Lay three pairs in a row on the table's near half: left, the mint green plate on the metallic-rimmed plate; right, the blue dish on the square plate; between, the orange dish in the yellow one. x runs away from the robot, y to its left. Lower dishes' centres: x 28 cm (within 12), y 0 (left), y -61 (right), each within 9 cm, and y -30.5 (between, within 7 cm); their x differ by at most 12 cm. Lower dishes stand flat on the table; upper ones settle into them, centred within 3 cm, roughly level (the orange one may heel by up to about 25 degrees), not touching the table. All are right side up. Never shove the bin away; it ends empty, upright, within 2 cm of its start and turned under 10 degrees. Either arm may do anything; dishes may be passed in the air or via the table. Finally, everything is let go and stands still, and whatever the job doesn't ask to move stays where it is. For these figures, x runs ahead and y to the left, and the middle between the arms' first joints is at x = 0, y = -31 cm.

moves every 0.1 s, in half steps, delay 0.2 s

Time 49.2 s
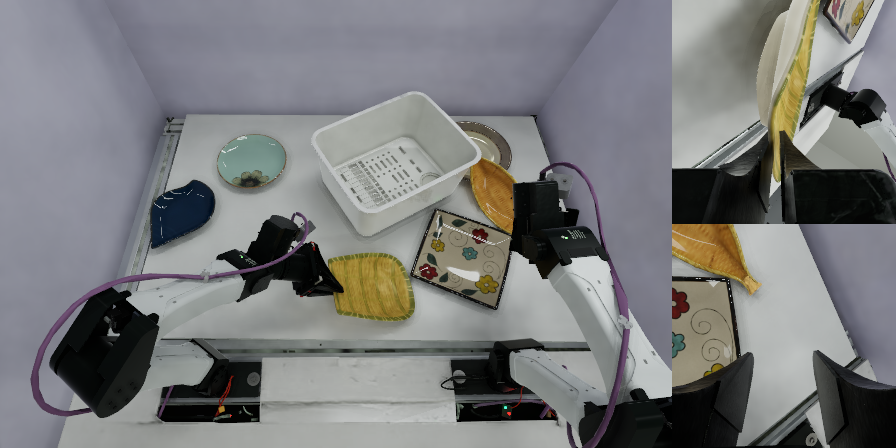C560 R612670338559563551580460455051 L504692321577562515561422511005

L453562493510504487497
L462570493507502488497
L466576492504500491497
L469584485496496498497
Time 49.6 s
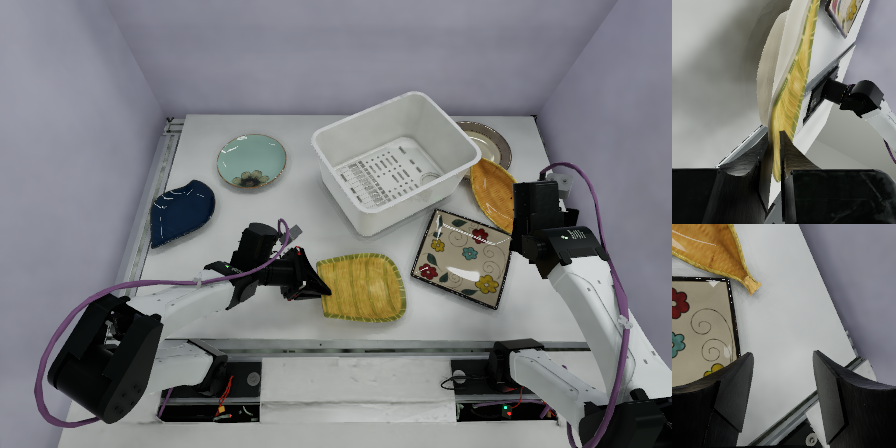C560 R612670338559563551580460455051 L498696321584552516551414506005

L469592476487494505496
L470584472484492513496
L471578470481492518496
L475560483484490523508
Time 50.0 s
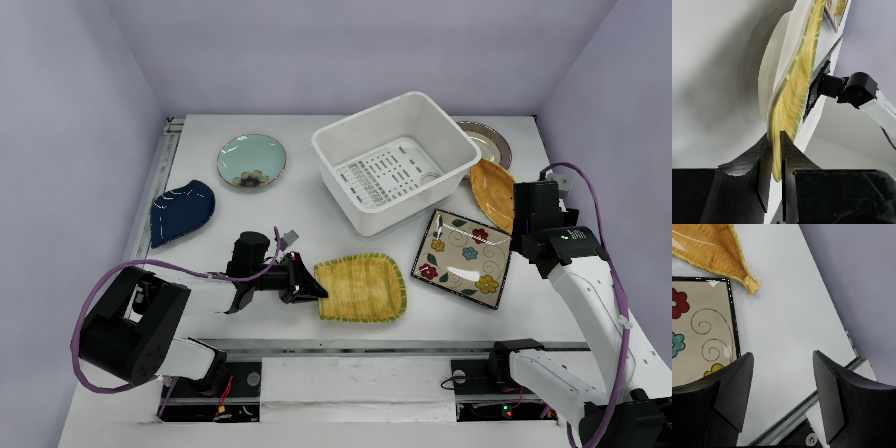C560 R612670338559563551580460455051 L497702321589543515543410504007

L479552493485486526508
L480546491484488528517
L491522490490496518511
L487502475493506506518
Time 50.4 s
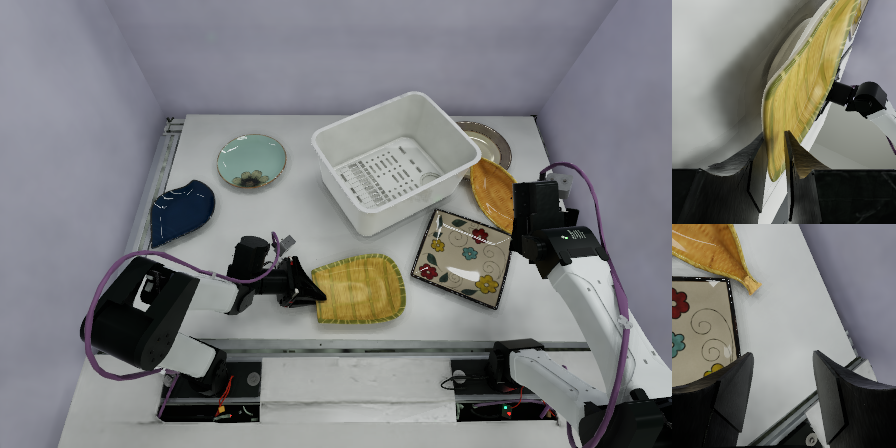C560 R612670338559563551580460455051 L495708321583552518551415513020

L479490463496514500512
L460484461496512500508
L447486462492508503500
L427492488494490524500
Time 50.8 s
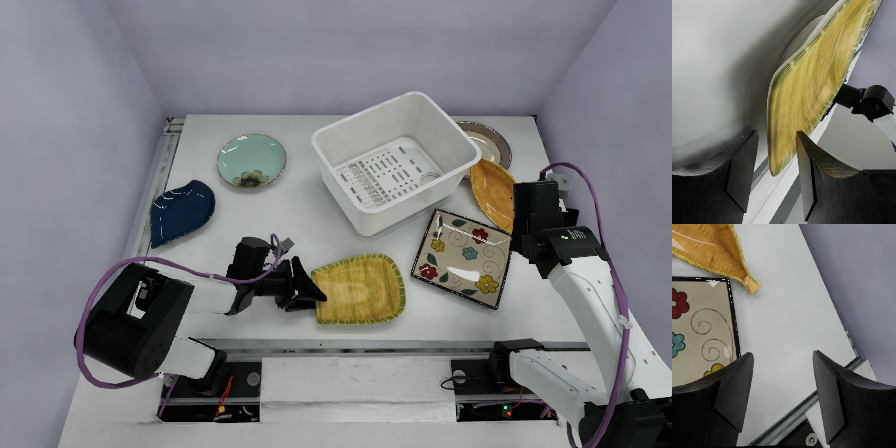C560 R612670338559563551580460455051 L492706319583554516553416512034

L415502510494476545500
L414472548503464569500
L414444581512456585500
L425408611516452596516
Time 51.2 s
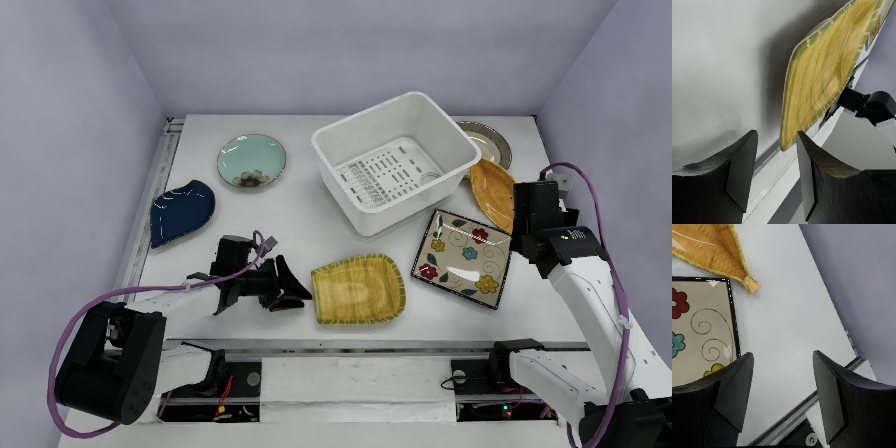C560 R612670338559563551580460455051 L483703322573564525562423516034

L432390625514450599516
L449386635511442596512
L459386643514436595500
L484396635522434592500
